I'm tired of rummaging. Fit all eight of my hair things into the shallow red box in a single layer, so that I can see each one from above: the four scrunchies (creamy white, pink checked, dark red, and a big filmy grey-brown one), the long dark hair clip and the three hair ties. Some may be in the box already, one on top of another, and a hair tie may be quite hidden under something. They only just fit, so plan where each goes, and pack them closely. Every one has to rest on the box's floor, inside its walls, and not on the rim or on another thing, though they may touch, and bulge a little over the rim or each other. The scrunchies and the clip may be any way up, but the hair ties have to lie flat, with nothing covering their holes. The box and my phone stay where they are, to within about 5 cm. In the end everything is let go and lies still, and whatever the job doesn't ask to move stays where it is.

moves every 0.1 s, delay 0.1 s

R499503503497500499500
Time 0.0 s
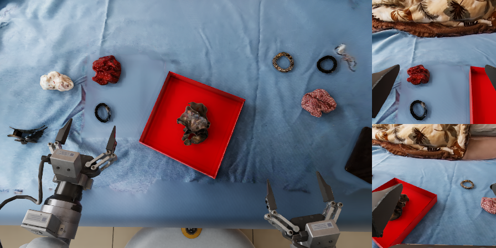C579 R549652254484523596599499516099e569603098 L446659283517527595598501482098e418636124

R497506506495500498500
R493508513491499496500e526516516
R490513518486499494500e531527525
R486511521485497494500
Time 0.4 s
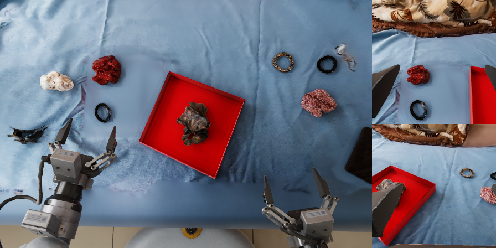C579 R549657256486533593599497516099e573606100 L446659283517527595598501482098e418636124

R486510522485497494500
R488511523484498494500
R487511524485498494500
R485511525485497495500e645489654
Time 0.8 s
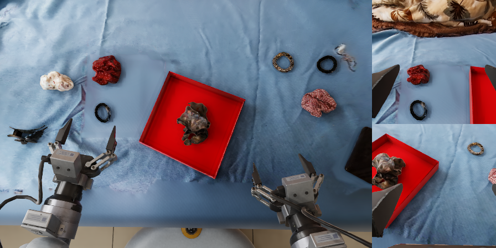C579 R544664265488558580598494519099e583625120 L446659283517527595598501482098e418636124

R487526518479494490500e632468680
R490538517473494486500e593461688
R496543518471495482500e557457682
R499543519472496481500e526458662
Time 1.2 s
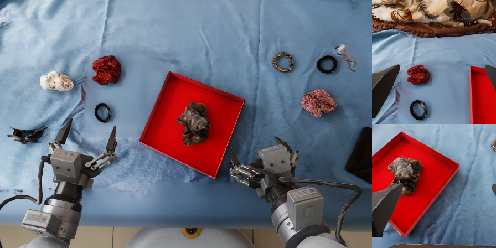C579 R532668272481570569597500526099e614624162 L446659283517527595598501482098e418636124

R499538521475496482500e503461638
R498529521480497486500e492467605
R488519521487497491500e481481575
R476515517492497496500
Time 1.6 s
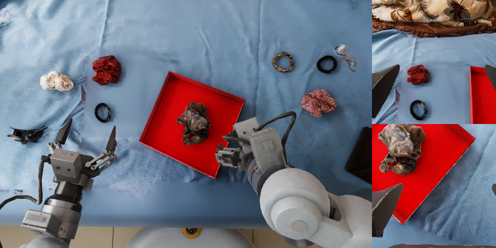C579 R527680277490589544595495532099e617616205 L446659283517527595598501482098e418636124

R469517509492497498500
R481511507495499499500
R483508506497499500500
R480508502497499500500e486490525
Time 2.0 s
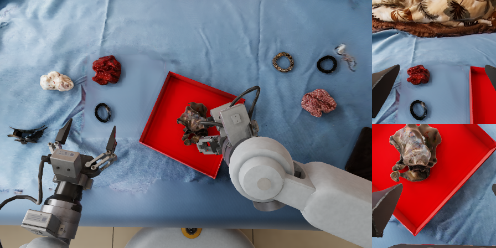C579 R518685281490593535594497535099e609615221 L446659283517527595598501482098e418636124

R478507502e486487528
R484506504499499500500
R487506501498499500500
R491504501e493488516
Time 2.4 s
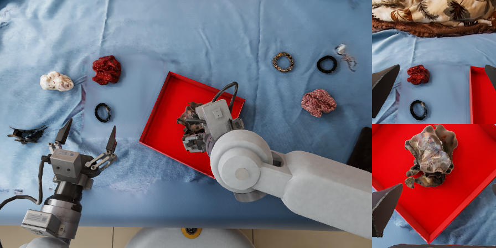C579 R510688282489594532593499536099e604612229 L446659283517527595598501482098e418636124

R492503502499500500500e495483518
R494503503
R494503501499499500500
R493503500e494486514
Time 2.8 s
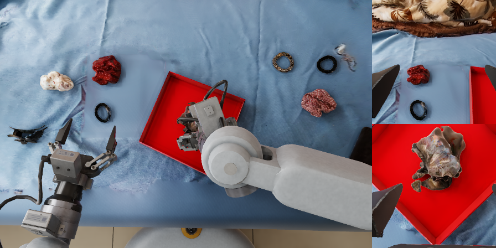C579 R507689282489594531593499537099e602609233 L446659283517527595598501482098e418636124

R493503502499500500500e494480517
R496502503
R499502501
Re499494504
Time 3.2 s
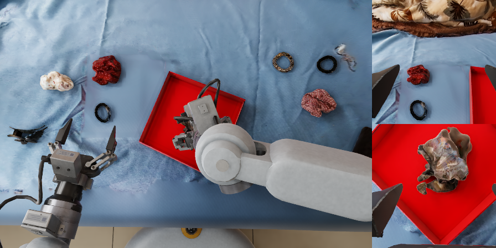C579 R504690282488595530593500537099e600605238 L446659283517527595598501482098e418636124

Re499494504
hold
hold
hold
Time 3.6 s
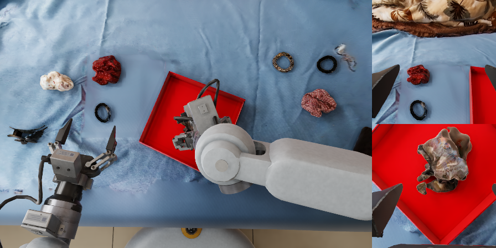C579 R504690282488595530593500537099e599604239 L446659283517527595598501482098e418636124

R499507503
R497514506
R498524508e491497508
R498530508e489497509
R500529511
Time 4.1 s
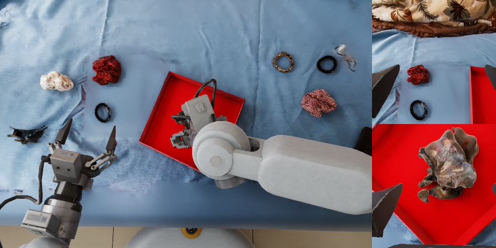C579 R502695284487595529593501537099e597604240 L446659283517527595598501482098e418636124

R500528510
R499526506
R500522505e490498507
R501512503499500500460e494494507
